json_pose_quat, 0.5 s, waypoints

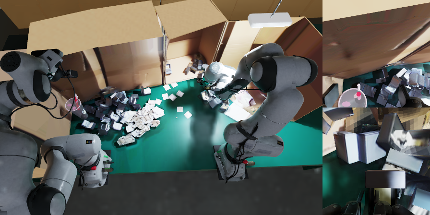R 487 -328 37, 29 -8 -95, -25 -97 0, 18. L 350 470 394, 47 -2 -88, 3 -100 4, 89. Camera -219 4 1156, 44 -1 -90, -4 -100 -1
{"right": {"position": [0.487, -0.328, 0.037], "rotation": [0.020, 0.981, -0.122, 0.149], "gripper": 0.018}, "left": {"position": [0.350, 0.470, 0.394], "rotation": [0.014, 0.970, 0.021, 0.241], "gripper": 0.089}}

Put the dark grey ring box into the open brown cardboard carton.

{"right": {"position": [0.487, -0.327, 0.037], "rotation": [0.019, 0.981, -0.123, 0.149], "gripper": 0.000}}
